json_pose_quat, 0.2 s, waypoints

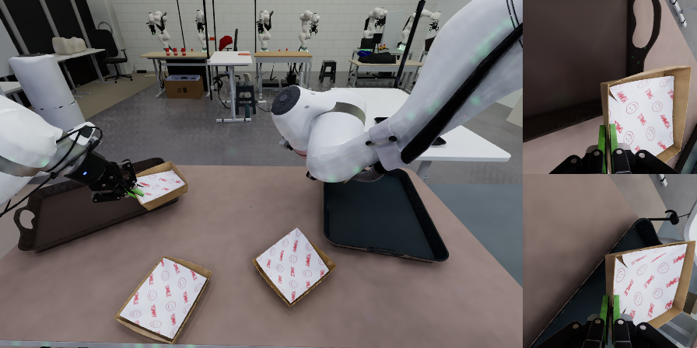R 612 -239 93, 41 -49 -77, 48 -60 64, 8. L 505 308 89, 34 -45 -83, 50 -66 56, 7. Camera 12 -30 493, 82 0 -57, 0 -100 0
{"right": {"position": [0.612, -0.239, 0.093], "rotation": [0.319, 0.886, 0.316, 0.117], "gripper": 0.008}, "left": {"position": [0.505, 0.308, 0.089], "rotation": [0.278, 0.906, 0.304, 0.095], "gripper": 0.007}}

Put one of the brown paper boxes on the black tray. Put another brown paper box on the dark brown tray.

{"right": {"position": [0.617, -0.248, 0.092], "rotation": [0.323, 0.902, 0.270, 0.096]}, "left": {"position": [0.517, 0.322, 0.088], "rotation": [0.279, 0.906, 0.304, 0.094]}}
